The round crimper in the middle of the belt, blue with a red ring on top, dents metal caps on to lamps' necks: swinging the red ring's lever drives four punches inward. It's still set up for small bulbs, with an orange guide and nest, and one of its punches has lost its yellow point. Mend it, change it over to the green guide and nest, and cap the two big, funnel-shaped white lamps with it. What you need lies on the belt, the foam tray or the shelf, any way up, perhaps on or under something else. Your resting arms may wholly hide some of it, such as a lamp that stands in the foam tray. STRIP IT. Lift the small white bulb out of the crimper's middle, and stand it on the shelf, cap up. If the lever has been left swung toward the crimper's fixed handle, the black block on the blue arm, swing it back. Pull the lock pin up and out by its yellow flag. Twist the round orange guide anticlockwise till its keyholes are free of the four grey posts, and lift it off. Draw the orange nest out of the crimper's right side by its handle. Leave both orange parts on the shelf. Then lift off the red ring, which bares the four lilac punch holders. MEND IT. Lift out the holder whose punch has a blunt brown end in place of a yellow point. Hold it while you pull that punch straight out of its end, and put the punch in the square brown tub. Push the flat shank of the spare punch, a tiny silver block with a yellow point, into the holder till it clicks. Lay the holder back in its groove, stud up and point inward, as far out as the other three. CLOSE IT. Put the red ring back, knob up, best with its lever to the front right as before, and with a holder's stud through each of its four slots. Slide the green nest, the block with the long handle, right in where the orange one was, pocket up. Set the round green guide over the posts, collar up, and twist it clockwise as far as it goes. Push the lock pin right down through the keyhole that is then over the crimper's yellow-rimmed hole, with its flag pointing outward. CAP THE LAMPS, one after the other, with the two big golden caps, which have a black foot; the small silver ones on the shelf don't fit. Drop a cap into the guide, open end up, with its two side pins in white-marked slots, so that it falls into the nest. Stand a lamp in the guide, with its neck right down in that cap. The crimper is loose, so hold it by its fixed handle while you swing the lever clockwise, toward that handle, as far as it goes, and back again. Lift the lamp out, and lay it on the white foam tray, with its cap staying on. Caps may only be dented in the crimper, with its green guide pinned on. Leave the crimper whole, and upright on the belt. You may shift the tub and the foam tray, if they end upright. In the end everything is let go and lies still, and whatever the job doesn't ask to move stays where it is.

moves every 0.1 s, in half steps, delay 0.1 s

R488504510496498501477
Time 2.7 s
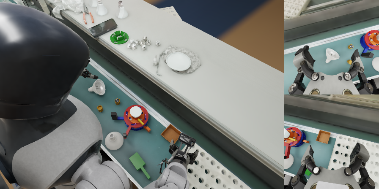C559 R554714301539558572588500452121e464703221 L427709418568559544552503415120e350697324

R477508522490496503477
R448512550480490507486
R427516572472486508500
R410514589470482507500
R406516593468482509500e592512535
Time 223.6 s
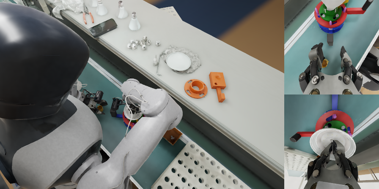C559 R488738359500600501513499599000e516623306 L443744364578562490487500401051e410632401

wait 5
R500500503
R498504504
R501508504
R500510503
R501510504
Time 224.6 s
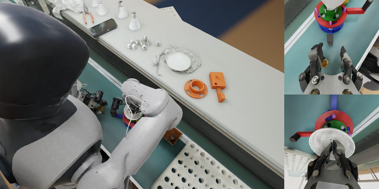C559 R488738360500600502513499599000e516623306 L443744364578562490487500401051e410632401

R501506504
R502504506
R502502506
R502500506
R500500506
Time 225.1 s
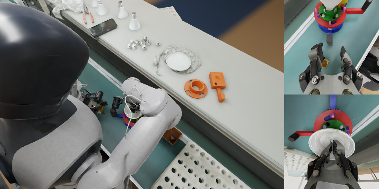C559 R489738361500600501513499599000e515623307 L443744364578562490487500401051e410632401

R501502507
R501506507
R500508506
R500508506
R498506504
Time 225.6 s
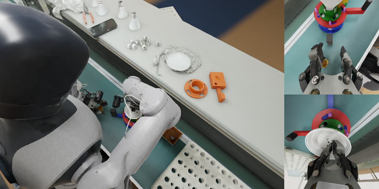C559 R490738363500600502513498599000e515624307 L443744364578562490487500401051e410632401

R498506501
R497504500
R497504500
R497504500
R497504500
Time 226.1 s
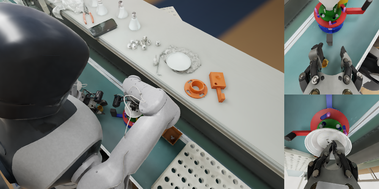C559 R490737364500600502513498599000e515624307 L443744364578562490487500401051e410632401

R496504498
R497506497
R500500500
hold
hold
hold
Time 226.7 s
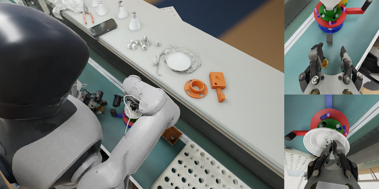C559 R490737364500600501513499599000e514624308 L443744364578562490487500401051e410632401

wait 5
R500502500
R497504503
R494504505
R491502505
R490500503
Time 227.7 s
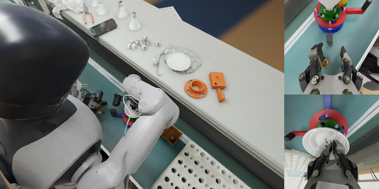C559 R490737366500600502513498599000e514625308 L443744364578562490487500401051e410632401

R490500503
R491500505
R492500506
R494502505
R497502505
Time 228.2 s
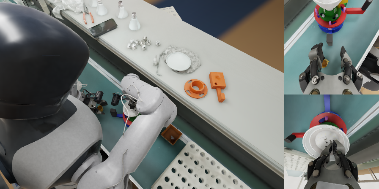C559 R488737367500600501513499599000e512625309 L443744364578562490487500401051e410632401

R495502504
R496502501
R496500501
R496500498
R496500498
hold
R497502500
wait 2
R501502502
R502502506
R505502506
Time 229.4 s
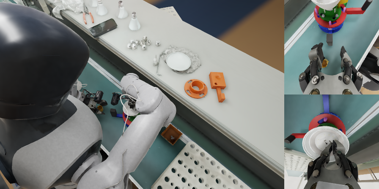C559 R487738368500600501513499599000e512626310 L443744364578562490487500401051e410632401

R508502506
R509500508
R511500507
R511504504
R511508504
